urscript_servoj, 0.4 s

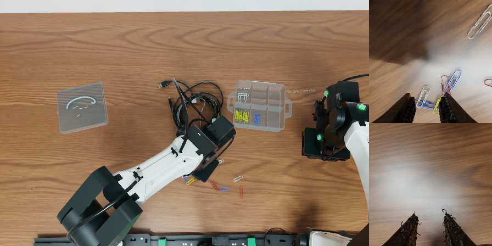R joints -5 84 61 -68 -1 1, 236 -274 111, -2 0 -100, -14 -99 0, 17. L joints -48 101 64 -51 -2 -10, 216 31 48, 5 2 -100, -59 -81 -5, 17. Camera 41 30 897, 34 3 -94, 1 -100 -3
servoj([-0.0864, 1.4701, 1.0681, -1.1876, -0.0128, 0.0245]) # right
rq_move(204) # right
servoj([-0.8366, 1.7680, 1.1162, -0.8971, -0.0378, -0.1803]) # left
rq_move(204) # left

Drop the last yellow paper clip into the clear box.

rq_move(202) # right
servoj([-0.8626, 1.6936, 1.0059, -0.8578, 0.0016, -0.0520]) # left
rq_move(201) # left
